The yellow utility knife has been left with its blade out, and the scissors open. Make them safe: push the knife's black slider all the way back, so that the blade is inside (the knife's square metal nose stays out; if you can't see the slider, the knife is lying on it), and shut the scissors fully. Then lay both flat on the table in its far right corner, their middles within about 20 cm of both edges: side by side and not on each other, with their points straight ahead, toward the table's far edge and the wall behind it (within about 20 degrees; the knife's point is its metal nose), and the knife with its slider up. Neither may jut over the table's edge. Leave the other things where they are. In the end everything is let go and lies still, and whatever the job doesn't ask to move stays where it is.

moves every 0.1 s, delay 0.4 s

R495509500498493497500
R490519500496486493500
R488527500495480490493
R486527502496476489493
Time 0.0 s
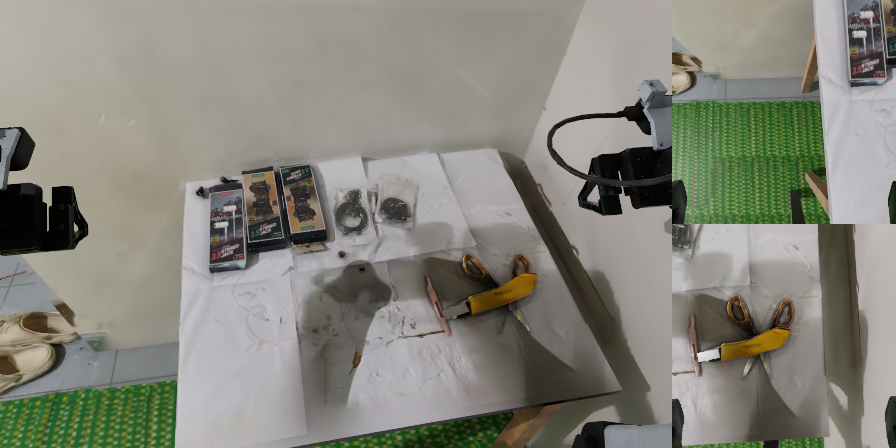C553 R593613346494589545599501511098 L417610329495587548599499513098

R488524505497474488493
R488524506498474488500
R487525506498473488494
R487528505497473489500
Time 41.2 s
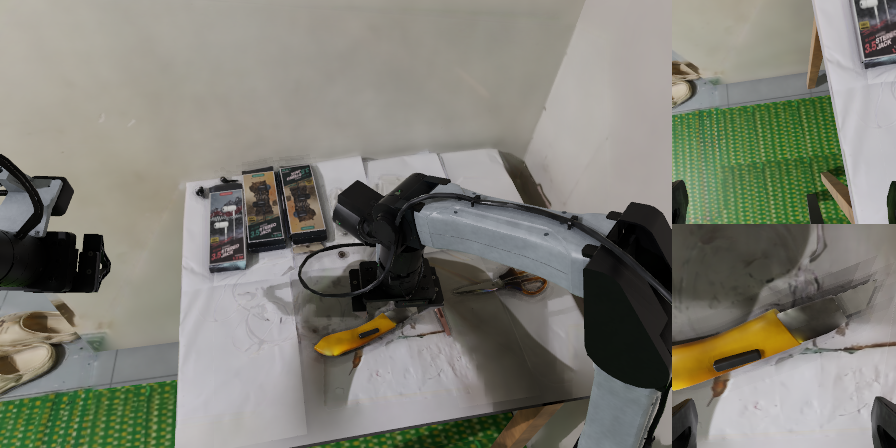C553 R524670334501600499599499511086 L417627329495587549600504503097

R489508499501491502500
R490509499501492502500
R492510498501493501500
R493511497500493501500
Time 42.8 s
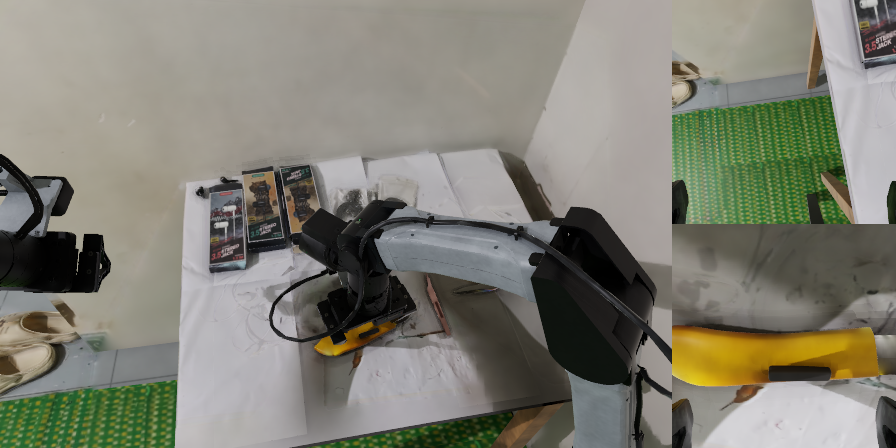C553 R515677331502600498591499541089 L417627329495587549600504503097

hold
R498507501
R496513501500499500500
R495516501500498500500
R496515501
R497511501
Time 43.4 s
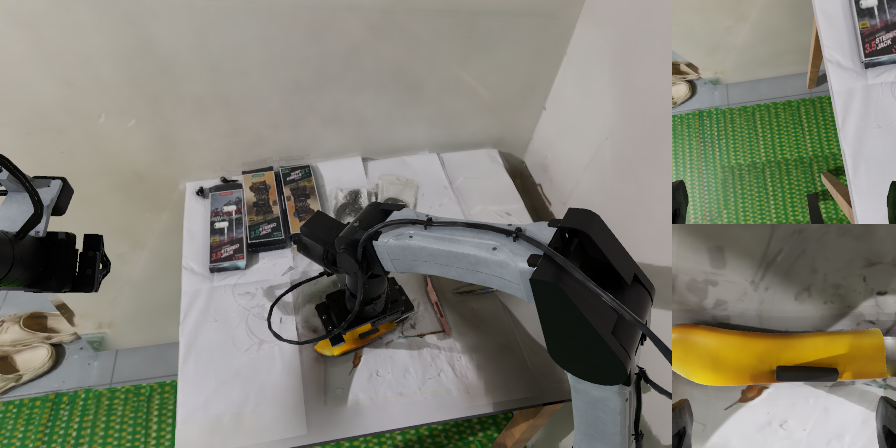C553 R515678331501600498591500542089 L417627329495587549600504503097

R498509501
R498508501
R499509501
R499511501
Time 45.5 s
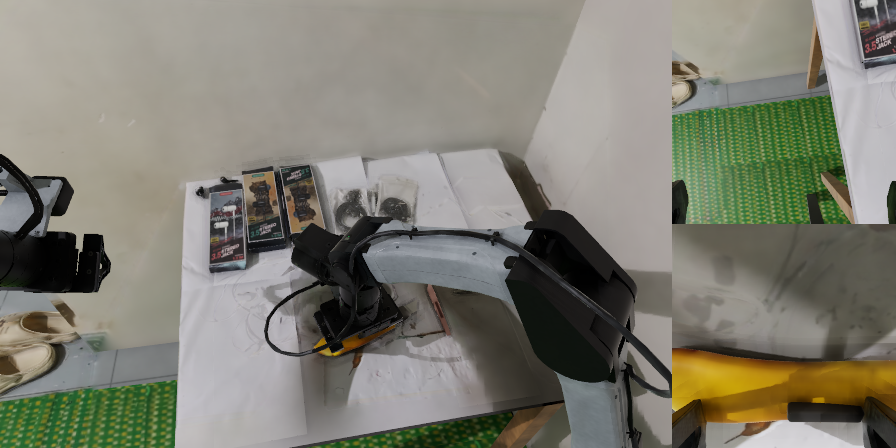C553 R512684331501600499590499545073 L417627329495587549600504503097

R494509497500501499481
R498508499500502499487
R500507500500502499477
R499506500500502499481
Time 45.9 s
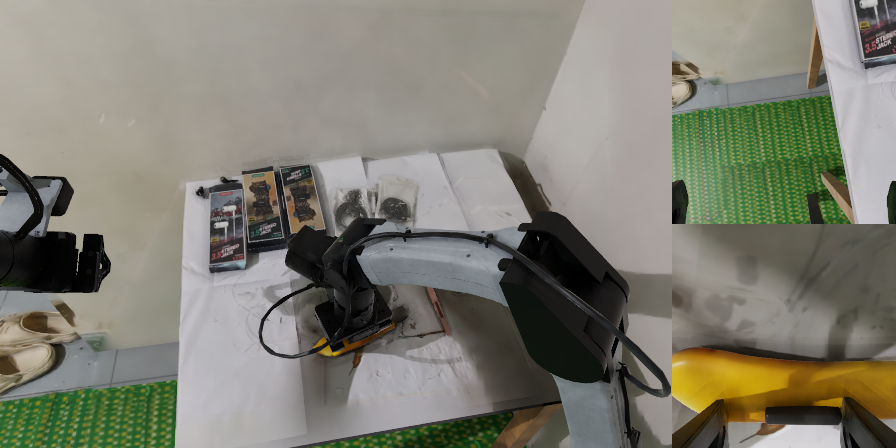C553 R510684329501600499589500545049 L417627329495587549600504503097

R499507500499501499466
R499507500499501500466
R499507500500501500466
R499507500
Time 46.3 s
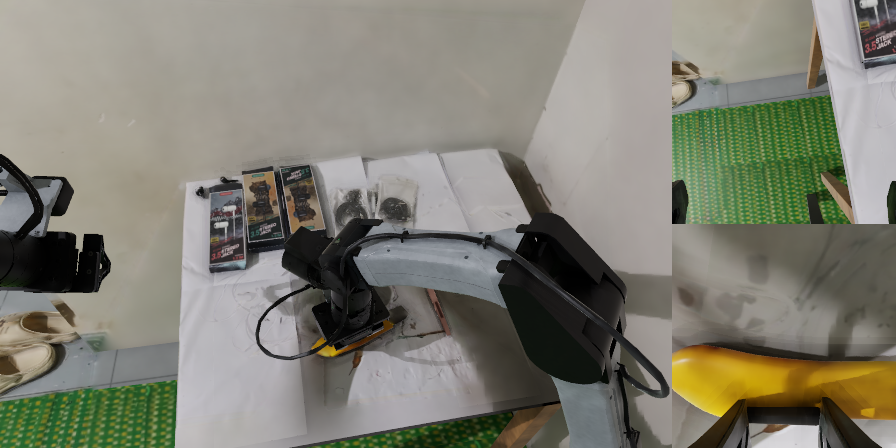C553 R509683329501600499589499545035 L417627329495587549600504503097

R499507500
R499507500
R499507500
R499507500
R499507500
R499507500
R499507500
R499507500
R499507500
R500485501500497499490
R501464502500493499490
R512453515500486500490
R523447526500480501490
R534460532500478500490
R539468536501478500490
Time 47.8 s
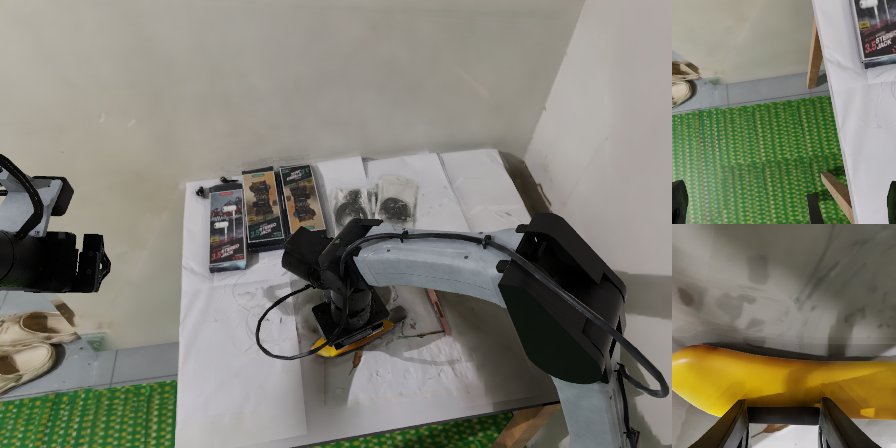C553 R509683329501600499589499546035 L417627329495587549600504503097

R534474532501478501490
R530477531502477502490
R528477532503477503490
R528478533503478503490
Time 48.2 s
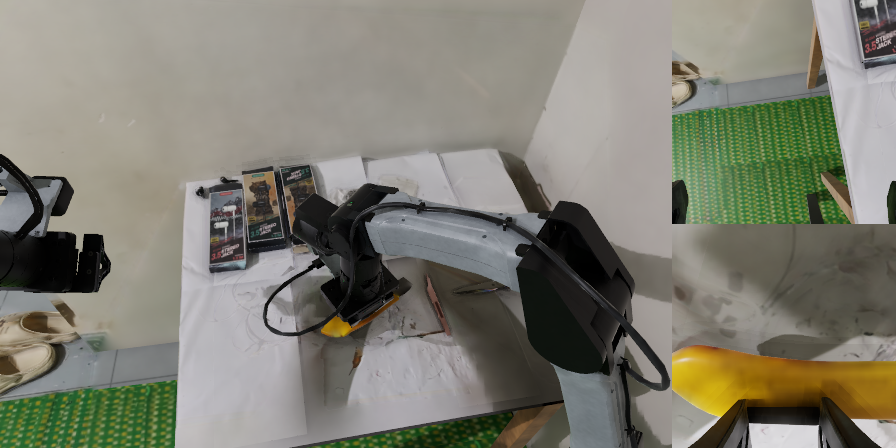C553 R517675339503600497580500561035 L417627329495587549600504503097

R529479534503479503490
R529480535503478503490
R528484533503479502490
R529487533502478501490
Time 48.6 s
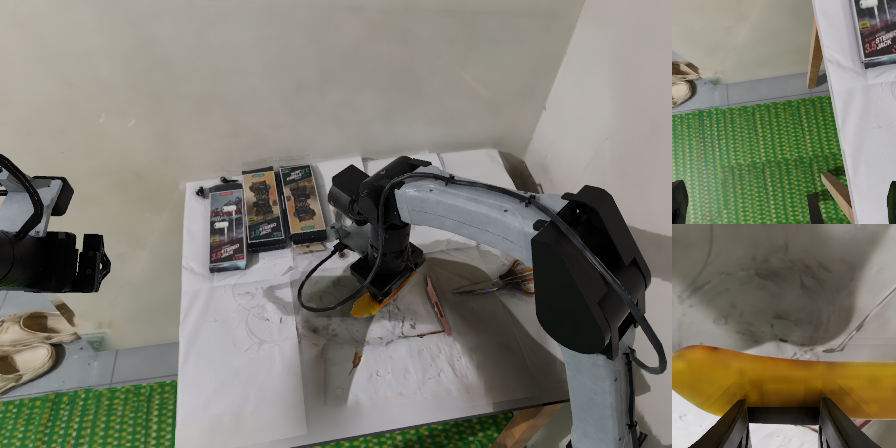C553 R526674348503600496567501575035 L417627329495587549600504503097

R530491533501478500490
R530492532501478499490
R531492532501479499490
R532491531500478499490
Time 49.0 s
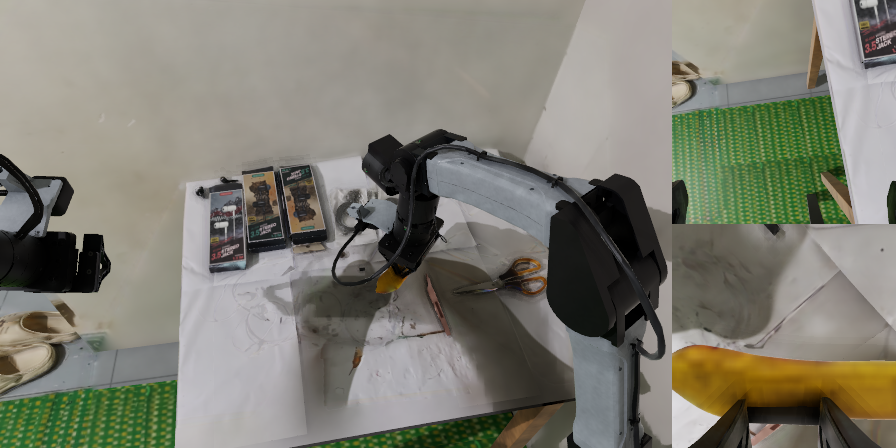C553 R534671358500600498554501584035 L417627329495587549600504503097

R531491530500479499490
R532491530500479499490
R533491529500478499490
R532491528500479499490
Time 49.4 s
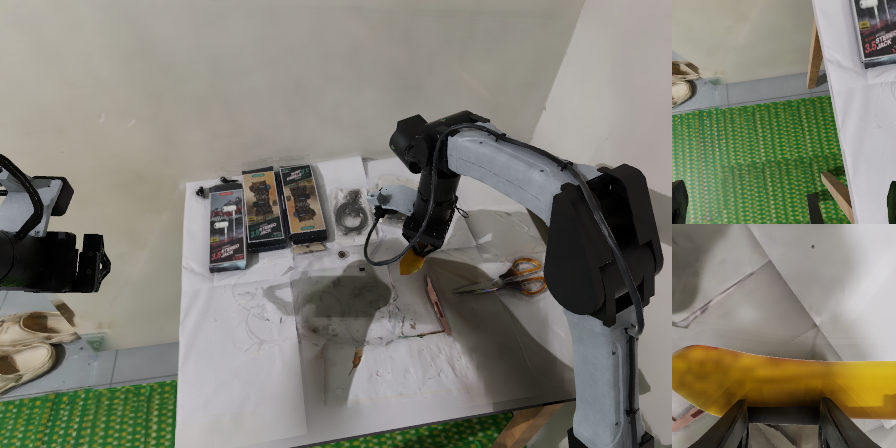C553 R545671370500600499536501593035 L417627329495587549600504503097

R533492527499479499490
R533493527499479499490
R532494525498479499490
R529502519498480499490
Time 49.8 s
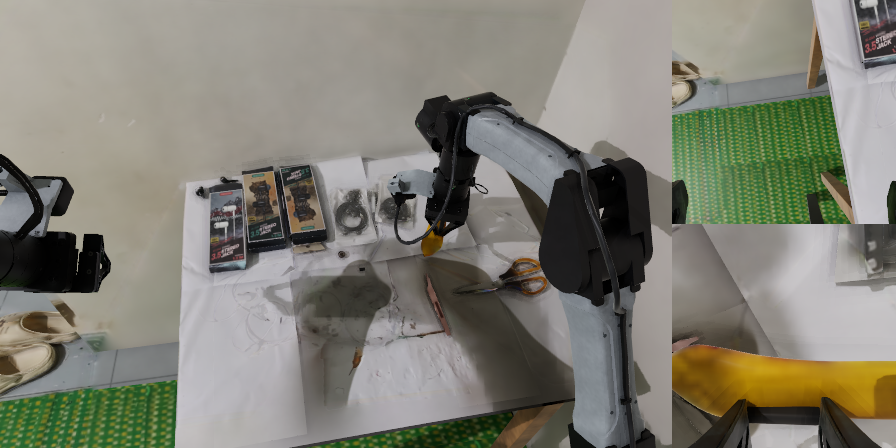C553 R553671380500600500521500598035 L417627329495587549600504503097

R524509513497481499490
R519512507497483499490
R514509506498486499490
R510506504499490499490
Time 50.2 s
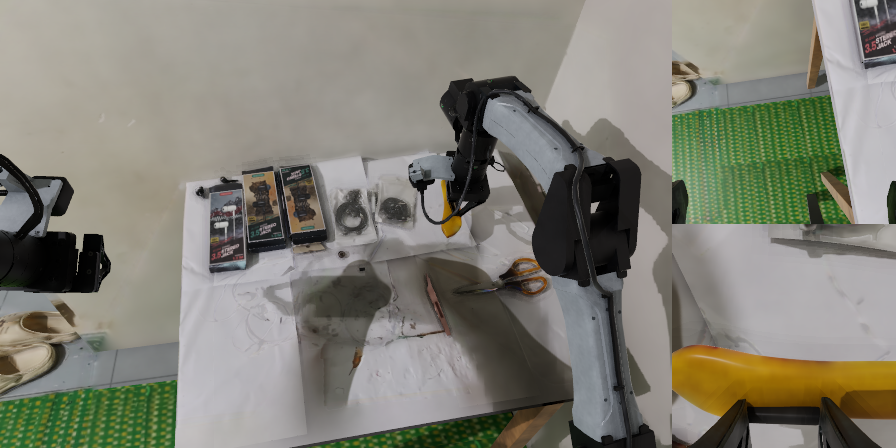C553 R563672393500600502500498600035 L417627329495587549600504503097

R507503503501493500490
R506502503501495500490
R506501502501497500490
R506499501
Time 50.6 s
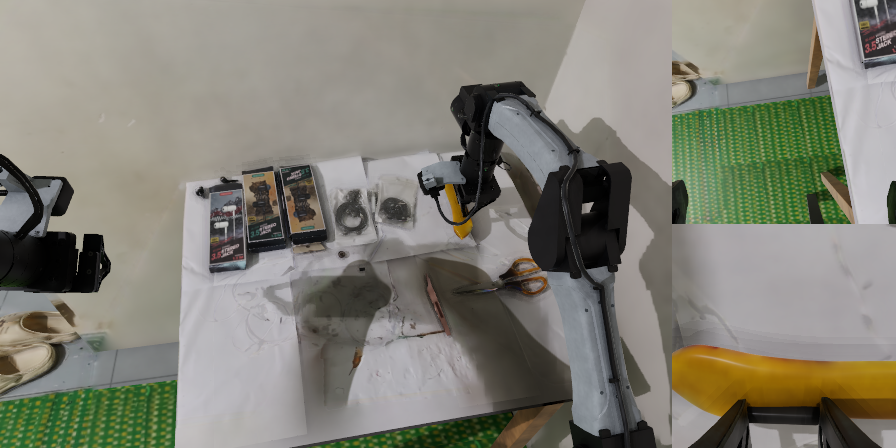C553 R567678395501600498487502599035 L417627329495587549600504503097

R506502500
R505503499
R505502500
R505501500
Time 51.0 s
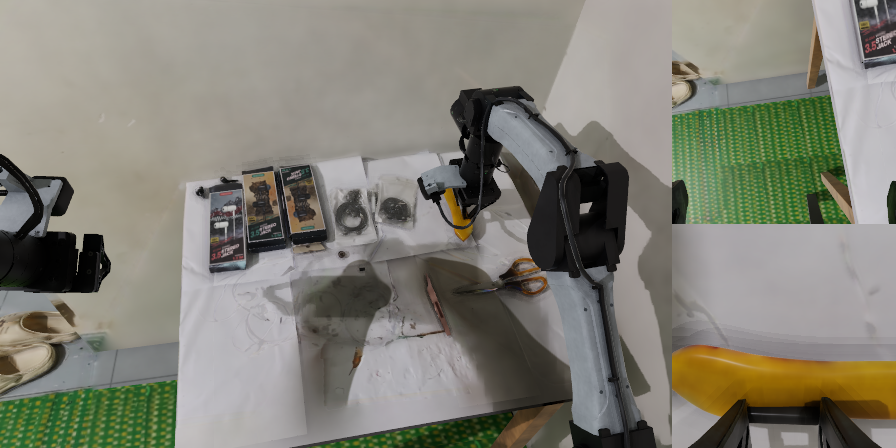C553 R568681396501600499482502598035 L417627329495587549600504503097

R505498500
R505497499
R505497498
R505496498
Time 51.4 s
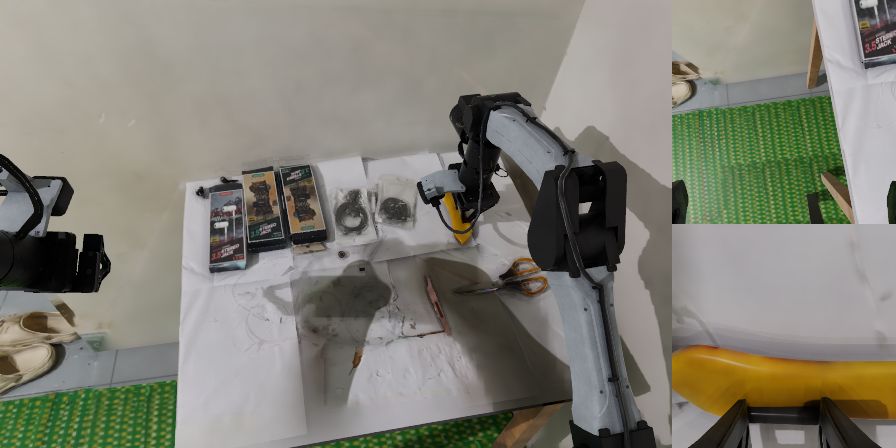C553 R568684396501600498481502598035 L417627329495587549600504503097

R505496498
R505496498
R505497498
R505497498
R505496498500500500514
R505497498500500500511
R505497498500500500510
R506497495
R506497495
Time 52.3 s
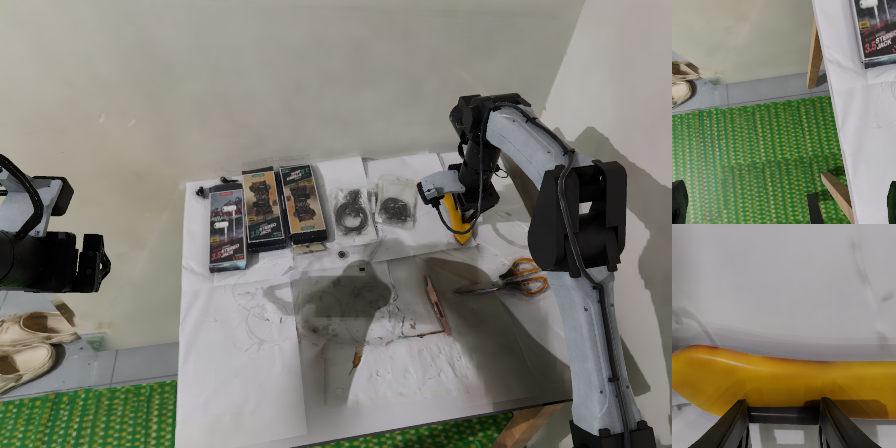C553 R568684396501600498481502598035 L417627329495587549600504503097

R506497495
R508476491
R510455487
R516451474498501499510
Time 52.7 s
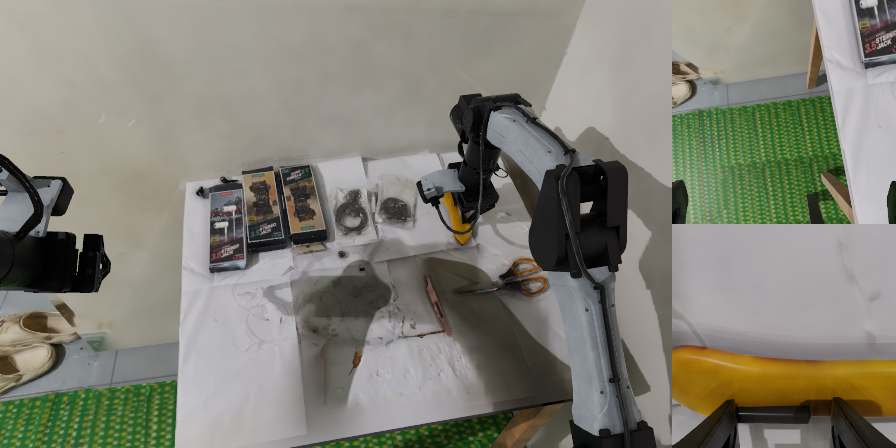C553 R567684397500600501481499598045 L417627329495587549600504503097

R520451466500502500510
R522457460501502500505
R522465463504501500507
R521475468505501501507
R520483468505500500500
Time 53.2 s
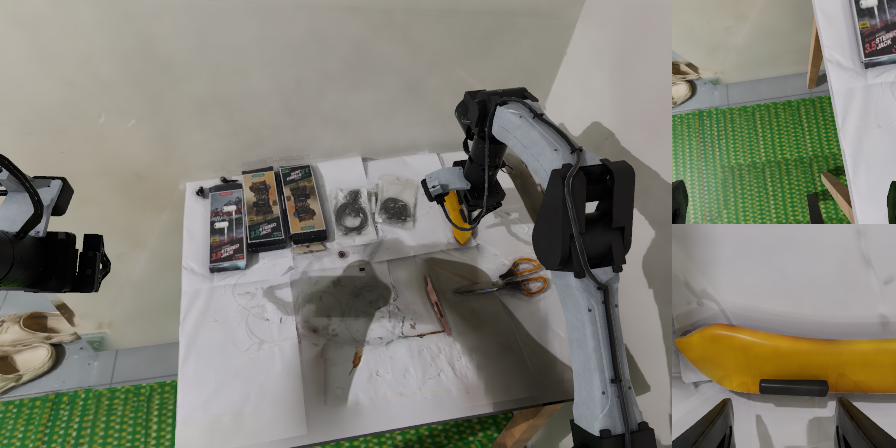C553 R571678390501600495482505598055 L417627329495587549600504503097

R520486469506500500506
R520486470506500500506
R519486474506500500500
R515485484506500500500
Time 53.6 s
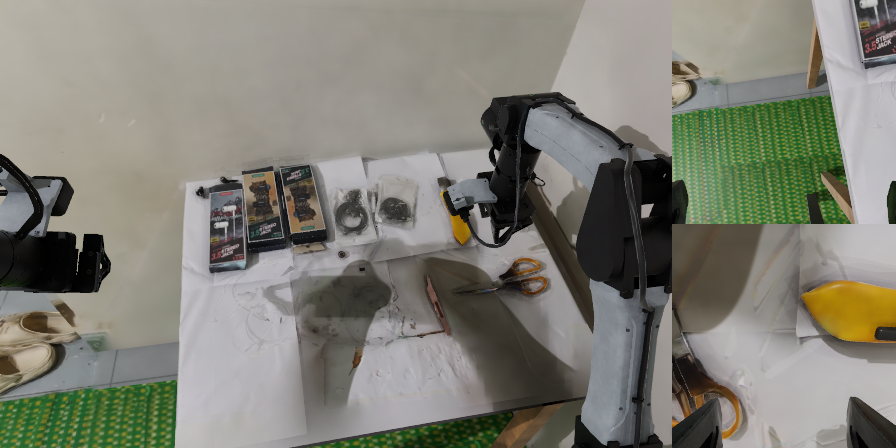C553 R578673376501600493484507598061 L417627329495587549600504503097

R510493490506500500506
R507500493505500500506
R506503494504500500500
R506501497504500500500
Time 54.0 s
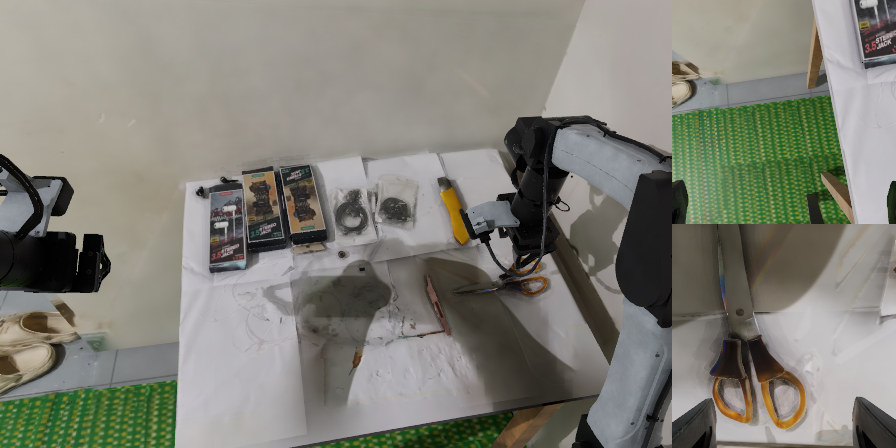C553 R582673365501600494484506599067 L417627329495587549600504503097

R506497500505500500500
R505494500505500500500
R505493499505500500500
R504493499505500500500
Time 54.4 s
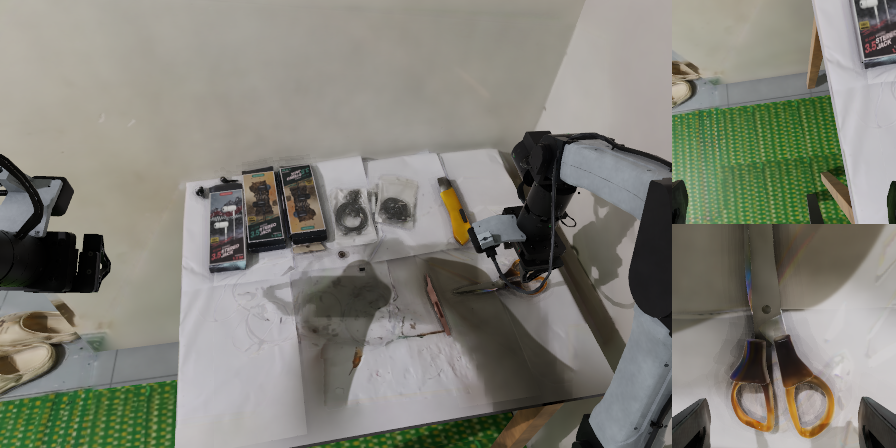C553 R584677361501600494484506599072 L417627329495587549600504503097

R504494498504501500500
R504492500504501500500
R503490501503501500500
R503488502504500500500
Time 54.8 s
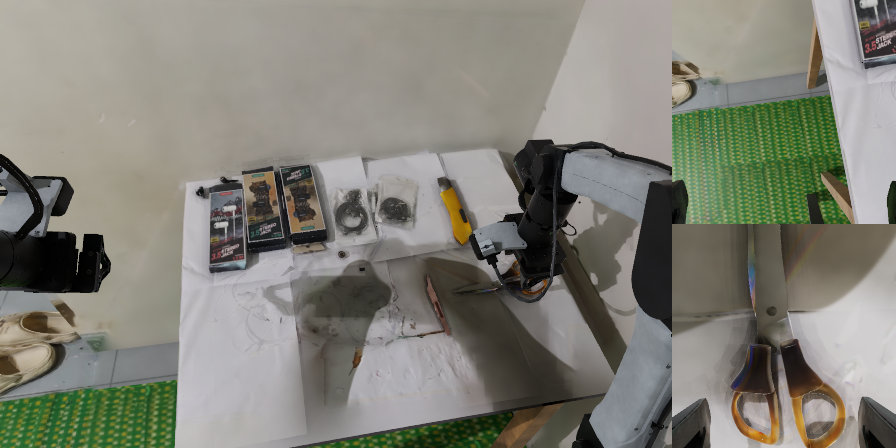C553 R585680360501600495484505599072 L417627329495587549600504503097

R503487501503500500500
R502487501
R502487500
R502489500
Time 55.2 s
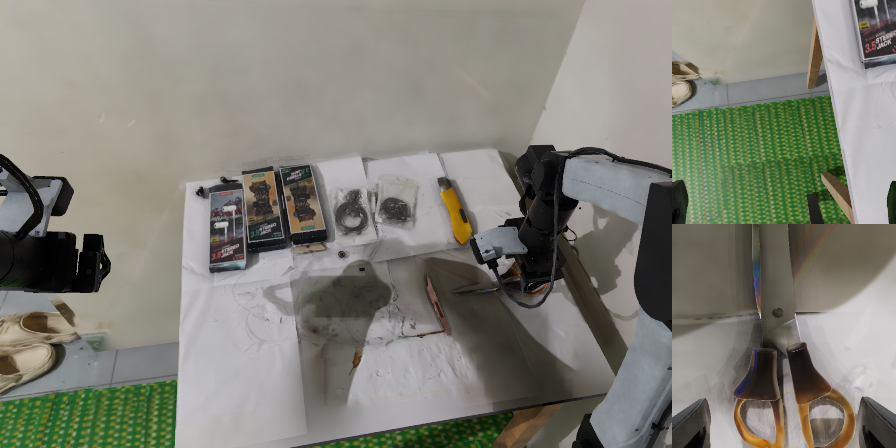C553 R586681360501600496484504599072 L417627329495587549600504503097

R502492499
R501497498
hold
hold
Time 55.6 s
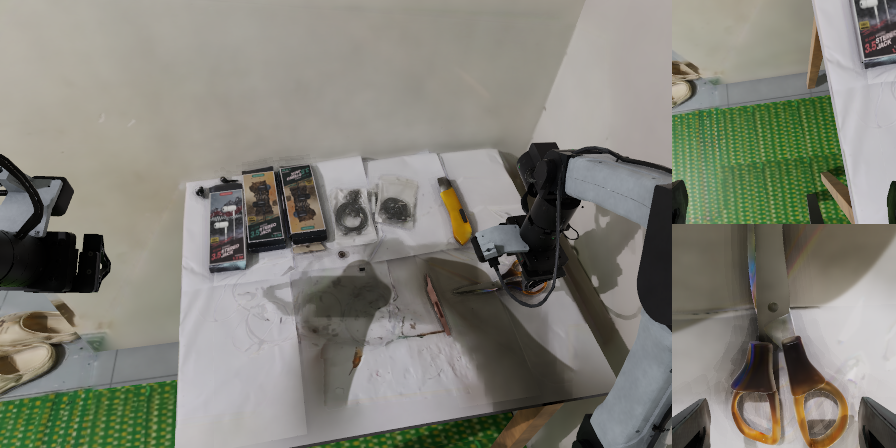C553 R586679360501600499484501599072 L417627329495587549600504503097

hold
R500499502
R500500502
R500500502
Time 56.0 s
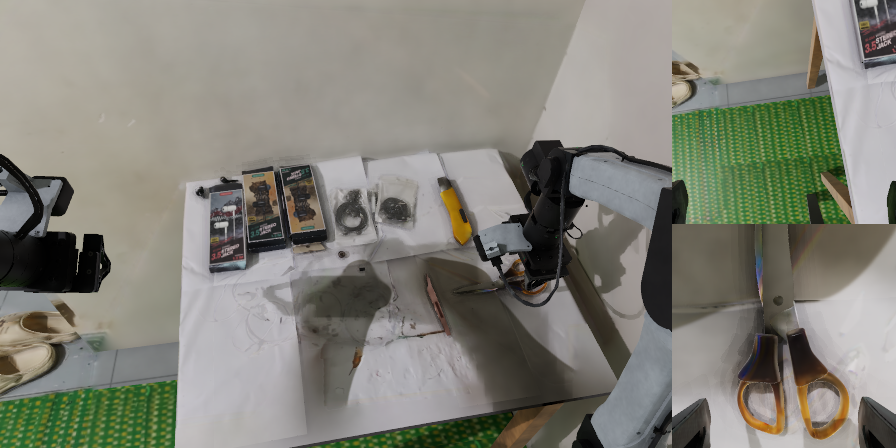C553 R586678359501600498484502599072 L417627329495587549600504503097

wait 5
R500508500500499500500
R500514499500497500500
R500519498500496500500
R501522495499496500500
R501520495498497500500
R500519496
R500519496
